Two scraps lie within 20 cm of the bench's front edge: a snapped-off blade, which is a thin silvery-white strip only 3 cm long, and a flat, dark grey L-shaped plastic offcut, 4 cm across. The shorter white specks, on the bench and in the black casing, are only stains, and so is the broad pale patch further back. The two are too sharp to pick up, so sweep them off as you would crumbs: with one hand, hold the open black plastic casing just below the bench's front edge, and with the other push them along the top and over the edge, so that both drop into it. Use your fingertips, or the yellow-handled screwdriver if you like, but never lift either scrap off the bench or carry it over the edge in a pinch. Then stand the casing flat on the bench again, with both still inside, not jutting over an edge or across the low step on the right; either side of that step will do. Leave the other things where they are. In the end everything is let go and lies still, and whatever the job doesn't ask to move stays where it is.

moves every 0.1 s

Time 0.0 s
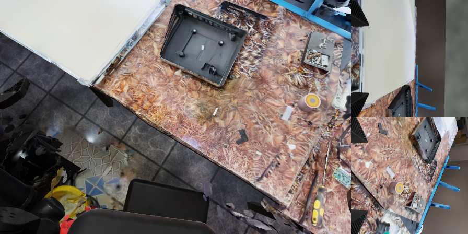C574 R608626251484558580598499521103e575640156 L399630324554528579583499444103e412657223

R496501504500499499500
R492502507499498499500
R480505518499495497493
R470507527498492495493
R460509533497490495488e517493505
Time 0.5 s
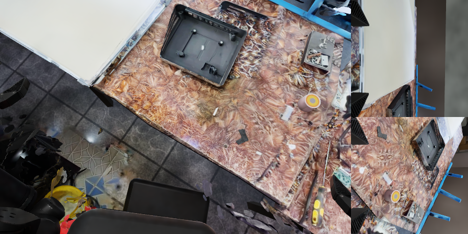C574 R599629259481560578596494528097e578639159 L399630324554528579583499444103e412657223

R458509535497489494491e523491510
R456511535497488494488
R456510537497488494492
R455509537497488494488
R454509536497488494492
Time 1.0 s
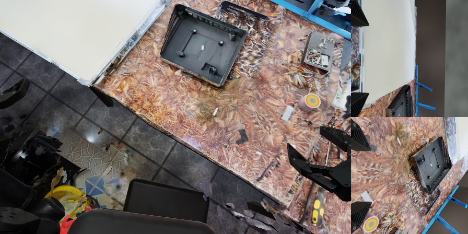C574 R578634277474567570588487546082e591635171 L399630324554528579583499444103e412657223

R455509536497488494488
R455508537498488494492
R456508538498488494488
R456508537497488493492
R459507537497489493488e527461561
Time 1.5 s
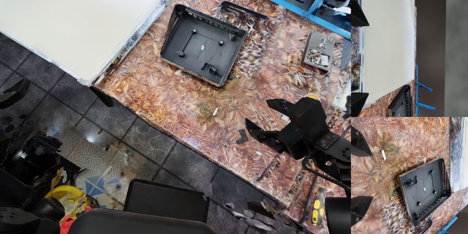C574 R554641294467573560575481564066e602628197 L399630324554528579583499444103e412657223

R463504539497490492491e518462565
R462505542498490492489e505470568
R460506541498489493492
R457508538498489494491
R458509537499490494494
